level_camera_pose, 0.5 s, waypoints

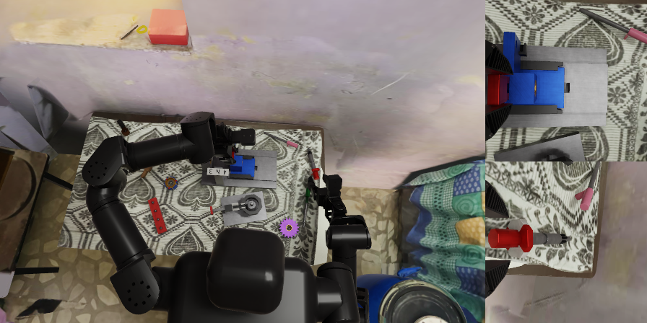R 317 1206 329, -11 64 76, 99 0 14, 47. L -25 1087 382, 26 97 -1, -5 0 -100, 32. Camera 1243, 1 95 32, 100 -1 0
R579802332489564576599500514047 L494772345526597499495500400032

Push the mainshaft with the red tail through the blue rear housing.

R579803335489564576599500515046 L494772345526597499495500400000
